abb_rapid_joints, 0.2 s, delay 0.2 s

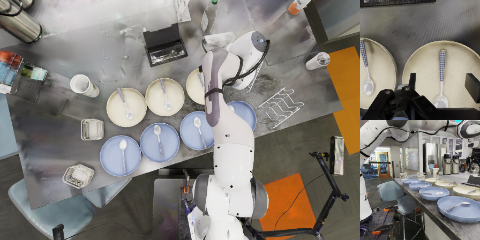R joints 11 44 -23 -63 34 107 146, 779 29 160, 11 28 -95, 33 -92 -23, 72. Camera 450 206 988, 10 -6 -99, 2 -100 6
MoveAbsJ [11.4,44.2,-23.0,-63.5,33.8,107.4,145.7], vmax, fine, tool0;
g_MoveTo 72.1;

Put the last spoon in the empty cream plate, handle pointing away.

MoveAbsJ [12.6,43.3,-23.7,-65.6,32.2,108.1,145.7], vmax, fine, tool0;
g_MoveTo 79.8;
